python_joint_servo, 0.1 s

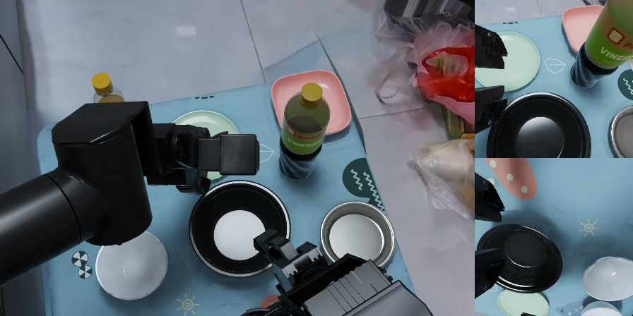R joints -44 -37 95 -125 40 72 47, 366 -59 95, 44 16 -88, 83 29 47, 34. L joints -75 23 -101 -81 16 34 -32, 542 8 107, 29 -31 -91, -90 22 -36, 23. Camera 167 39 921, 41 -9 -91, -22 -97 0
right.servo_j([-0.768, -0.651, 1.654, -2.183, 0.695, 1.253, 0.813])
right.gripper.move(0.034)
left.servo_j([-1.302, 0.398, -1.771, -1.412, 0.283, 0.593, -0.559])
left.gripper.move(0.023)

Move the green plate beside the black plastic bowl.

right.gripper.move(0.035)
left.servo_j([-1.325, 0.362, -1.849, -1.346, 0.215, 0.540, -0.607])
left.gripper.move(0.022)
